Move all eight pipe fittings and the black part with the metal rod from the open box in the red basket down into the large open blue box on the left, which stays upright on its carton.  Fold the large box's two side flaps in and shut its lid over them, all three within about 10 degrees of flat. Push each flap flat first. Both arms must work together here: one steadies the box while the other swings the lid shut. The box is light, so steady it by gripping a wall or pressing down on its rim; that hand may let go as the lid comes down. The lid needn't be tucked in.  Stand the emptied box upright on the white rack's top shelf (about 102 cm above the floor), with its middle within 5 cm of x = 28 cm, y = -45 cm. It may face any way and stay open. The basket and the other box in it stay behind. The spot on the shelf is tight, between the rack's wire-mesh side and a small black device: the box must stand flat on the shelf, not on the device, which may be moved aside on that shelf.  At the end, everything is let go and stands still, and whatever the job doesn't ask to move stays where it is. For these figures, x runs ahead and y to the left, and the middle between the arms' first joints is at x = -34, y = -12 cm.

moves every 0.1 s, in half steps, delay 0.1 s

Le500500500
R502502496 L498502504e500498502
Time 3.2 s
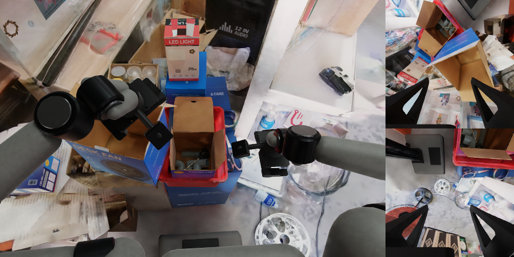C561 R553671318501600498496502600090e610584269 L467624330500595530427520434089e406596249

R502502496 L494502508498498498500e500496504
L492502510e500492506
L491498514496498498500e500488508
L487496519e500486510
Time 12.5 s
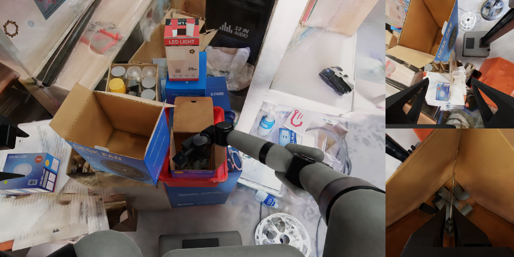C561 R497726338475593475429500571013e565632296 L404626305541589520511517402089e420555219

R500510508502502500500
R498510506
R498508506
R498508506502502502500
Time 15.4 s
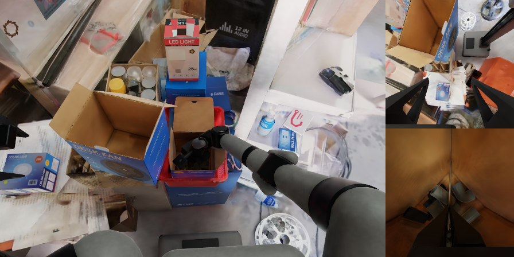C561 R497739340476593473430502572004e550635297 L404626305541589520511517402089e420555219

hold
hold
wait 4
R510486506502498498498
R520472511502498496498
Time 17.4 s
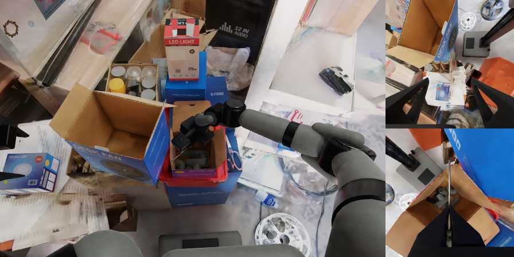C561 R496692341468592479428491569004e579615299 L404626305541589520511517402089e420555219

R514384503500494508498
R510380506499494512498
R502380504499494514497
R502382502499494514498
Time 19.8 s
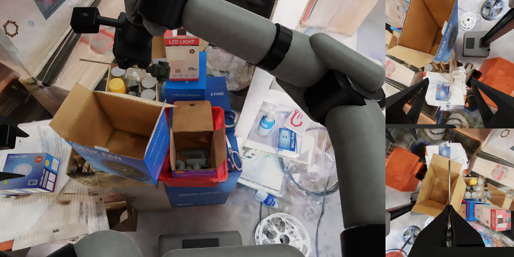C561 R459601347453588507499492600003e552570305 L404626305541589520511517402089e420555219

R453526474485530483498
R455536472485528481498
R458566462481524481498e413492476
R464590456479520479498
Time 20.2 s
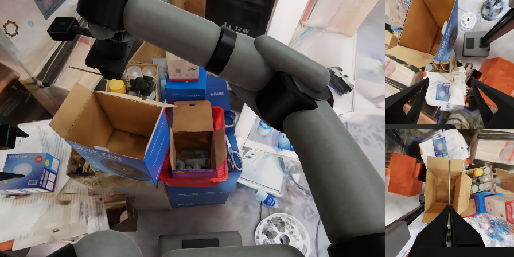C561 R450607343464593506520502598003e534570303 L404626305541589520511517402089e420555219

R476610455481512477498
R482616453483504481498
R494622456487498483498
R502622464491498486498
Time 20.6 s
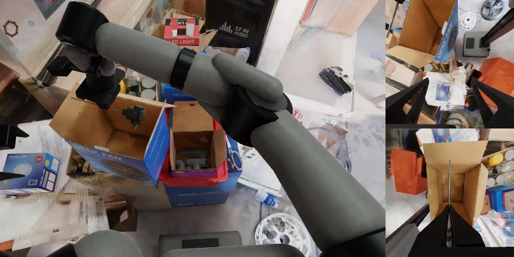C561 R444628336476597498527509596003e522574300 L404626305541589520511517402089e420555219

R505620470492496490498e488542501
R505622470492494492498e488530495
R505612486498496494498
R501610486498496496498
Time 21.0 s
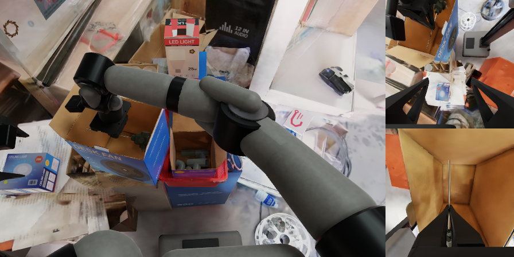C561 R445652330483598493525511596003e519584300 L404626305541589520511517402089e420555219

R503618486
R502618490
R500604494
R500594492498500498498
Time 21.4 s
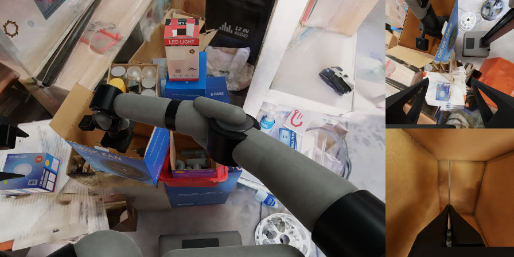C561 R445675330485599494524510597003e516594299 L404626305541589520511517402089e420555219

R498572494
R498558492500498500498
R500542496
R506536504502500498498
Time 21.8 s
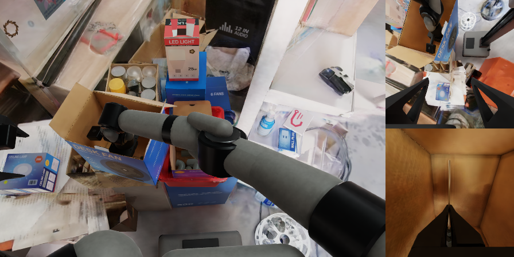C561 R444688330485599494524509597003e512600297 L404626305541589520511517402089e420555219

R508520502500500498514
R502508496498498500512
R500502494498498500510
R506504498
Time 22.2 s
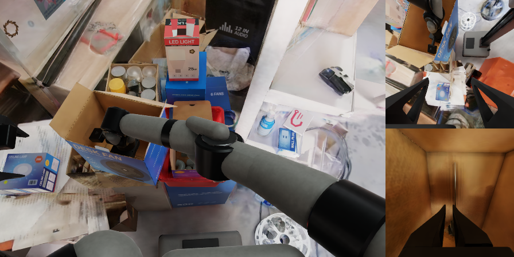C561 R444691331485599495524509597014e511602296 L404626305541589520511517402089e420555219

R506504498
R506504498
R506504498
R504502498
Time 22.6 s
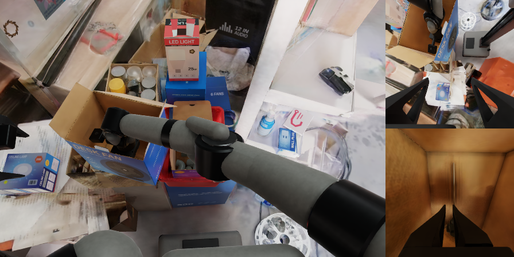C561 R445692330485599495524508597014e511602296 L404626305541589520511517402089e420555219

hold
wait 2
R506474510502500498500
R509446518506500498500
R507414518
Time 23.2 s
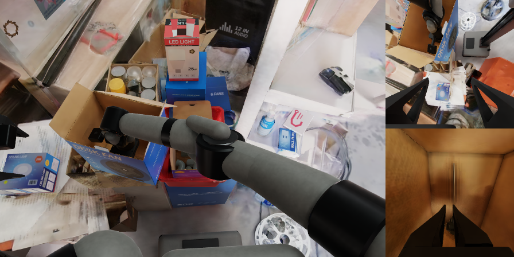C561 R445689331485599496523508597014e512600296 L404626305541589520511517402089e420555219

R505396518
R505382516
R505376512
R519378517506500496540
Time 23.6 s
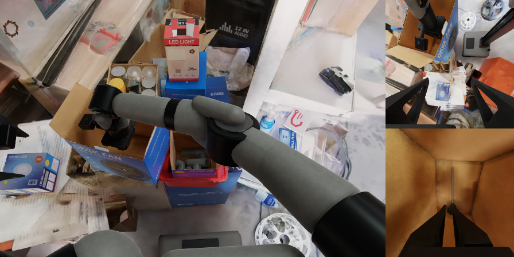C561 R445668332486599496522507597015e517591299 L404626305541589520511517402089e420555219

R533380520506500494540
R547384518502500496540
R555386521502500496529e542410492
R571398525502502500517e560410491
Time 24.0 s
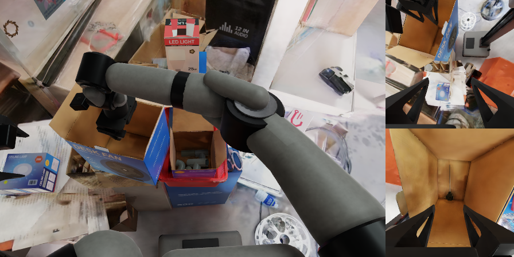C561 R451645334488599498521505598066e523577300 L404626305541589520511517402089e420555219

R581402532506502502506
R597426531504502508500
R609442531503504512500
R619470532503504516500e635460486
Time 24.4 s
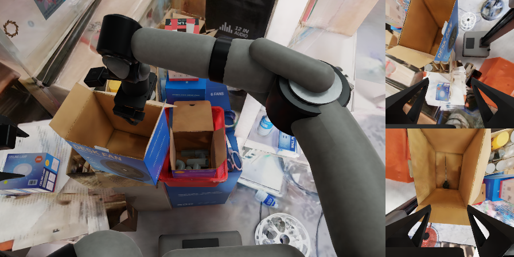C561 R467629337486599499520504598077e539563299 L404626305541589520511517402089e420555219

R623494532505506518500e637470474
R619530522505504516500
R607552519505504516500
R590584508502500510500
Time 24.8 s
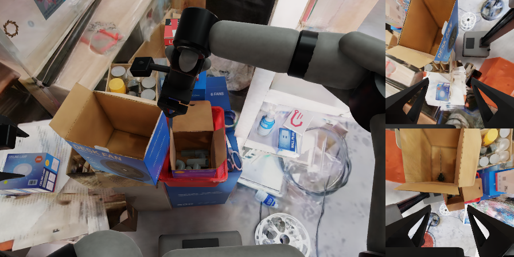C561 R489630341474596501520504598077e564560296 L404626305541589520511517402089e420555219

R572592509504498506500
R546600502502492500500
R532606496500490496500
R518612491498490492500
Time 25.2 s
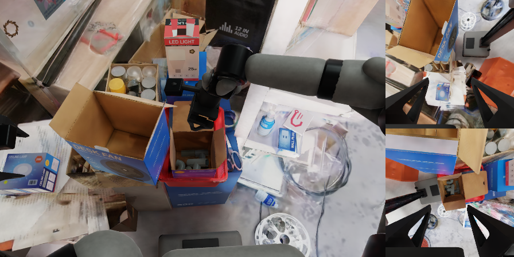C561 R502649342472596501517504598077e576568295 L404626305541589520511517402089e420555219

R508616490499488488500e485566531
R494618490499486484500e466572536
R491620486497486480500
R493612488499488480500
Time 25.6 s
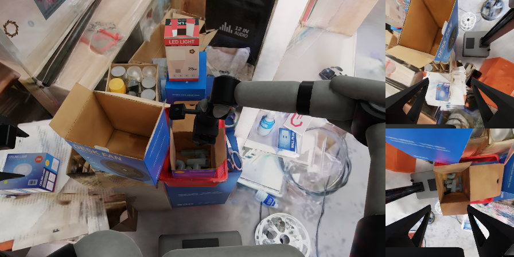C561 R505672340481598497509504599077e573579301 L404626305541589520511517402089e420555219

R492596492501490484500
R496576498502496490500
R500562504502498492500
R502546510504498494500
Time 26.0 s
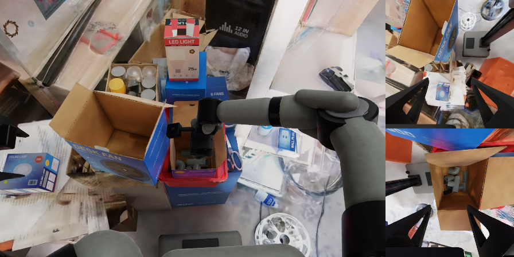C561 R505690338491600496505505600077e565590305 L404626305541589520511517402089e420555219

R502536510
R498518506
R496506506
R494500506
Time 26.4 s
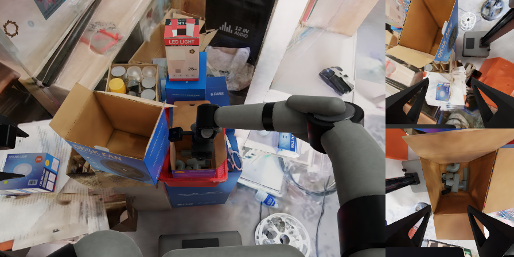C561 R506696339494600496505504600077e563594305 L404626305541589520511517402089e420555219

R494500506e504508500
R496500506
R494500500
R500496504
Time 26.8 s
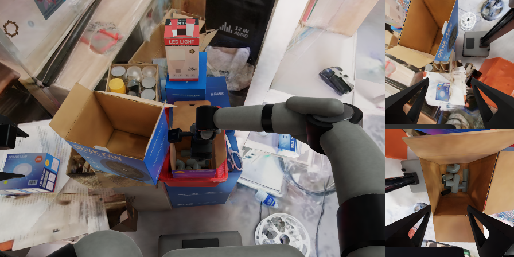C561 R505697339494600497503504600077e563595305 L404626305541589520511517402089e420555219

R500496504
hold
hold
hold
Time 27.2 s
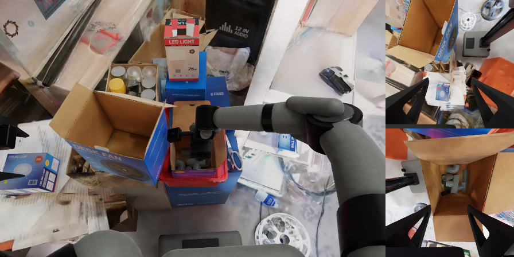C561 R505697339493600497504503600077e563595305 L404626305541589520511517402089e420555219

hold
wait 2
R502524496498500502500
R504548492498500504500
R504570490498498506500
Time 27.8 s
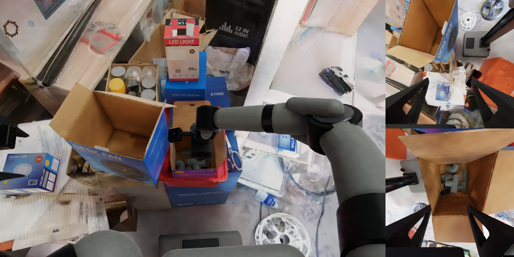C561 R506699339493600497504503600077e563597305 L404626305541589520511517402089e420555219

R500576494498494508500
R502556496500496506500
R496554492498496504500
R492562498500494506500
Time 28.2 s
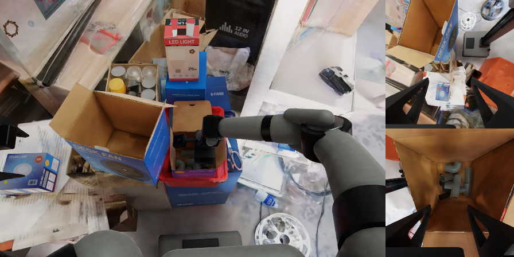C561 R507711340489599496503504600077e563605304 L404626305541589520511517402089e420555219

R498552496
R497548488498496502500
R490544498500494502500
R492542500
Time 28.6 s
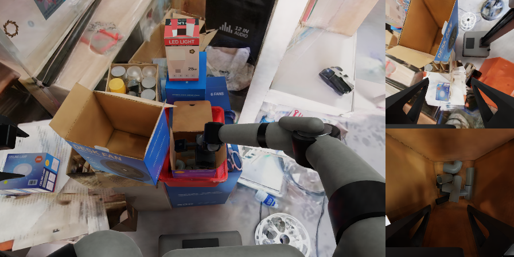C561 R508721341488599497501503600077e561611304 L404626305541589520511517402089e420555219

R490536494
R488528495502496502500
R486524495
R486518497
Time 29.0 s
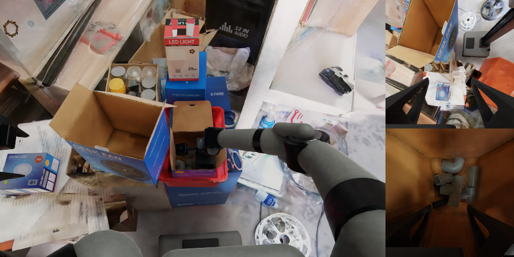C561 R508727340488599497500503600077e559615303 L404626305541589520511517402089e420555219

R490512500
R492510502502498500500
R494510506
R492510506504500498500
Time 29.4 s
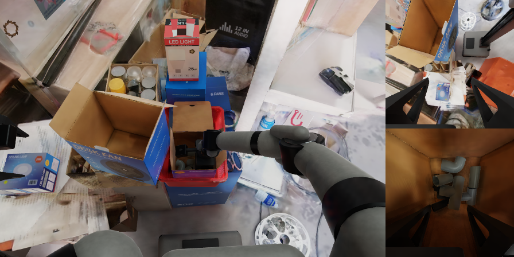C561 R508730340489599497500503600077e557617302 L404626305541589520511517402089e420555219

R492510504
R490508506504498498500
R496504508
R494500504
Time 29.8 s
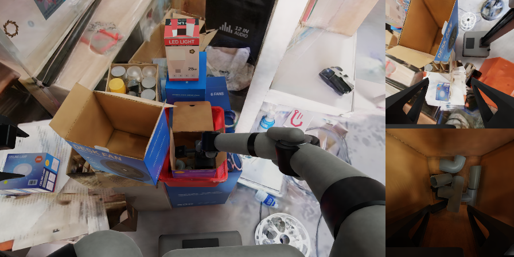C561 R508732341490600498500501600077e555619302 L404626305541589520511517402089e420555219

R494500502
R494500502
R494500502
R496500502
hold
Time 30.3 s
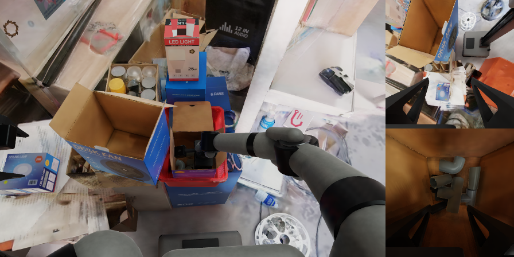C561 R507732341490600499499501600077e555619302 L404626305541589520511517402089e420555219

hold
hold
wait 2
R498500500500500500492
R498500500500500500492
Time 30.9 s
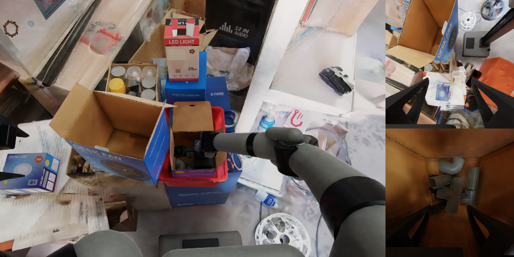C561 R507732341490600499499501600075e555619302 L404626305541589520511517402089e420555219

R500500500500500500485
R500500500500500500486
R500500500500500500491
hold
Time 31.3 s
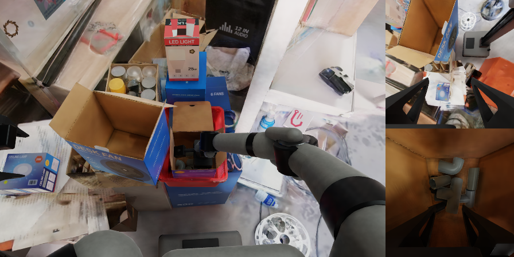C561 R507732341490600499499500600055e555619302 L404626305541589520511517402089e420555219

hold
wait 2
R500486504500500498500
R500472508500500494500
R506478506499498484500
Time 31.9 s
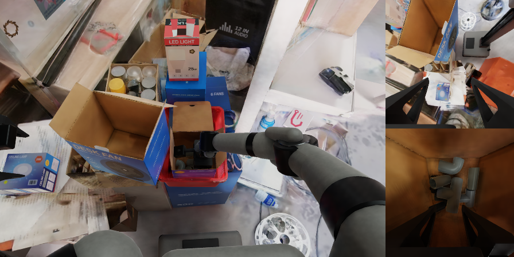C561 R507731342491600500499500600054e554618302 L404626305541589520511517402089e420555219

R512492503495498474500
R510520490493498478500
R504532490495498486500
R507532484494500490500
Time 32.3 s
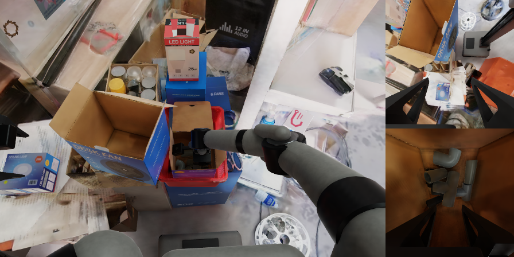C561 R509730344505600500499501600054e547618303 L404626305541589520511517402089e420555219

R503526488494500494500
R500522494
R502520496
R498520494498498500500
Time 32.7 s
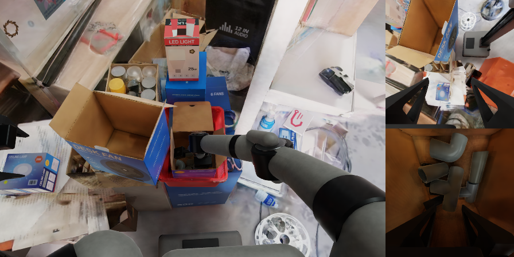C561 R512736343511599498499502600054e543621301 L404626305541589520511517402089e420555219

R494516496
R490512496
R492508496
R496506498
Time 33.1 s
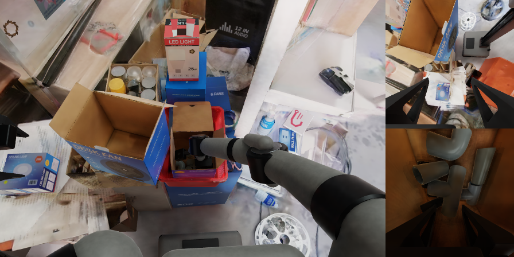C561 R512739343512599499498501600054e541623300 L404626305541589520511517402089e420555219

R498506500
R498508500498500500500
R496506498
R490504494496500502492
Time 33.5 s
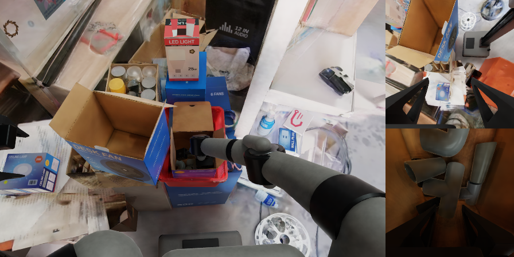C561 R513740344513599500499501600054e539624299 L404626305541589520511517402089e420555219

R492500496496500504492
R494498498498500502485
R496498498498500502485
R496500498498500502485
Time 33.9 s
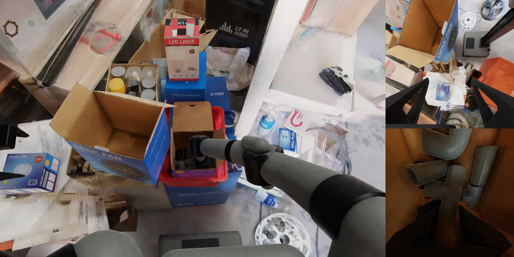C561 R513740344512599499498501600039e538624299 L404626305541589520511517402089e420555219

R496500496498500502485
R496500496498500502492
R498500498498500500492
R502500500500500500492
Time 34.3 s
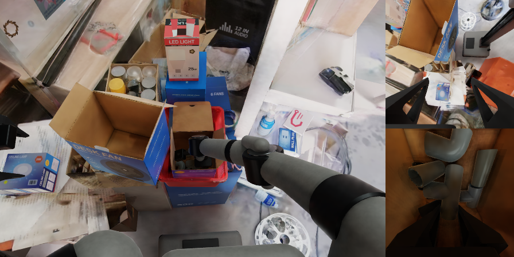C561 R512740343511599498498502600035e539624299 L404626305541589520511517402089e420555219

hold
hold
hold
hold
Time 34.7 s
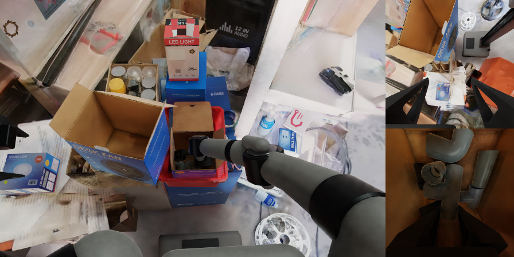C561 R512740343511599498498502600035e539625299 L404626305541589520511517402089e420555219

hold
Re524516499
Re538526498
R506504494
R508508490
hold
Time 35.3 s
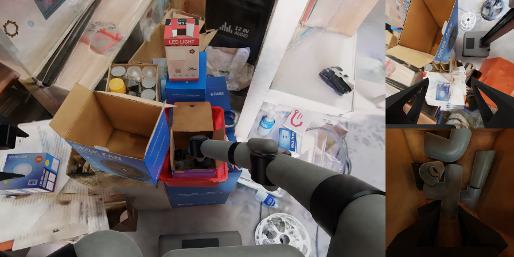C561 R512740344511599499498501600035e543627299 L404626305541589520511517402089e420555219

R496496502
R496496502
hold
hold
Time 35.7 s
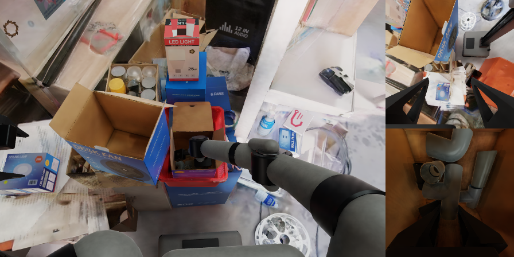C561 R511740344511599499498502600035e543627299 L404626305541589520511517402089e420555219

hold
hold
hold
hold
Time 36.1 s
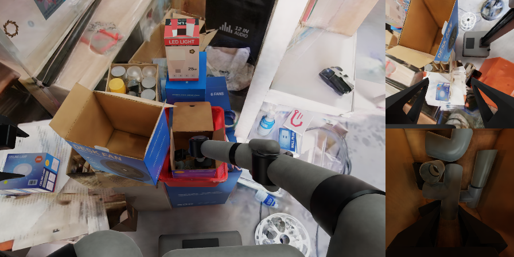C561 R512740344511599499498502600035e544627299 L404626305541589520511517402089e420555219

hold
R508482508
R513464517502500498490
R513444521504500498490
R507436514504500502490
R502430506
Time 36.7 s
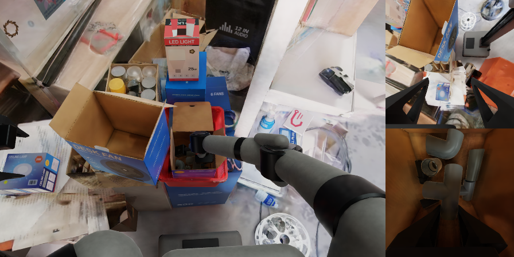C561 R512733345510599499498501600035e549623301 L404626305541589520511517402089e420555219

R508424508504500502490
R512418511
R514416511
R514410509
